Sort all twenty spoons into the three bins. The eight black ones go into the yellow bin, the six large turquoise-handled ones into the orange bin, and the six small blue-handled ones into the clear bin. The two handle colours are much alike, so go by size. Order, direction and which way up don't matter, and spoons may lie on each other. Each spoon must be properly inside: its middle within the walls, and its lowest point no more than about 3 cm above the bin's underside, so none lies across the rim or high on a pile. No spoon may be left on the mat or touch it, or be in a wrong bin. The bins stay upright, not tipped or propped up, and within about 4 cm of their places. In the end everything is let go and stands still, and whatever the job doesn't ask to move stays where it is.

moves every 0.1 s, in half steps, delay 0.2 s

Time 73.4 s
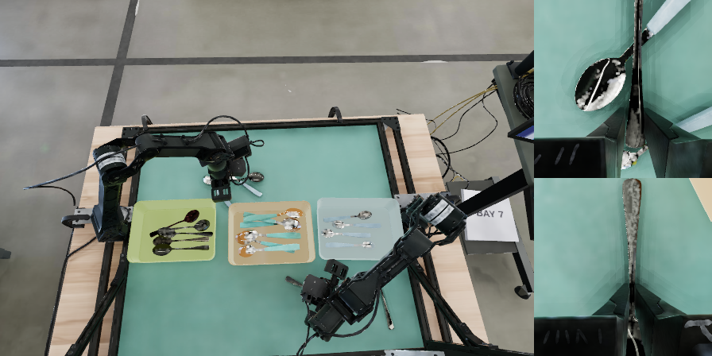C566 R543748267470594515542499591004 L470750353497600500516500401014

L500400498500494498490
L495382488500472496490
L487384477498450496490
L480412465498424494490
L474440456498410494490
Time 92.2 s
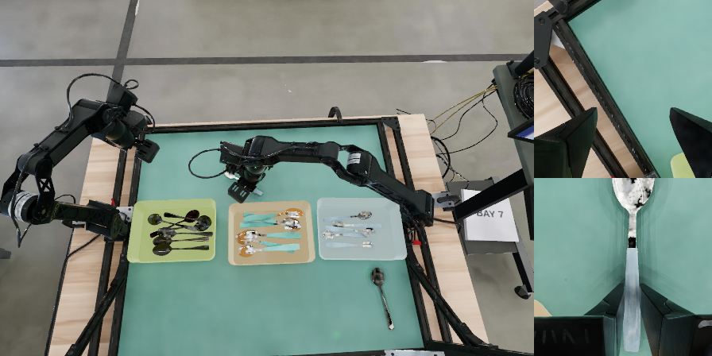C566 R493744350481598497555513582011 L408721367503599512590503456060

R568412468504488496490
R599450456504484496490
R617480449504480494490
R625500443504478492490
R625502443504478492490
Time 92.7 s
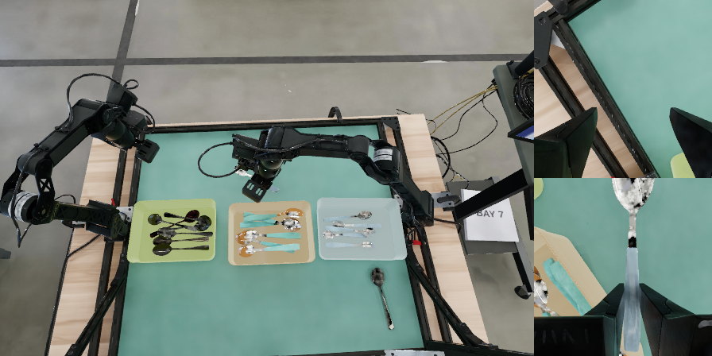C566 R511727342485599498546509588011 L408721367503599512590503456060

R627504443504478492490
R627502443504478492490
R627502443502480494490
R627502443502480494490
R627504445502478492490
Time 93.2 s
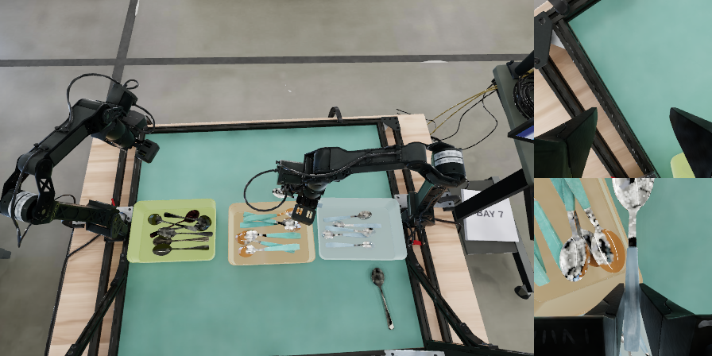C566 R543726327492600499529503596011 L408721367503599512590503456060

R627502445502478492490
R627504443500478492490
R625506443500480492490
R611528452500482494490
R594550461500486494490
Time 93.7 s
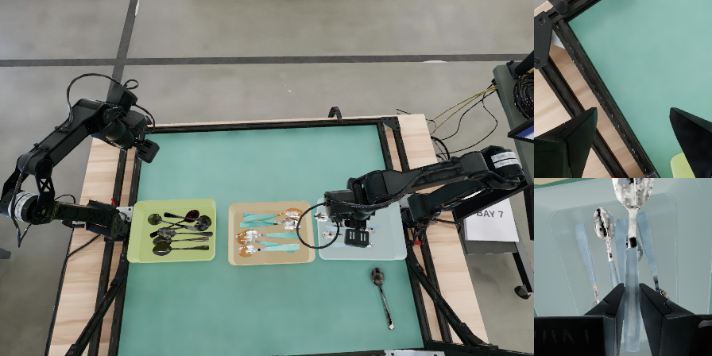C566 R572727314498600500512500599011 L408721367503599512590503456060

R558558475500490496490
R527556486
R506536494500498502515
R502520498500500502515
R500506500500500500513
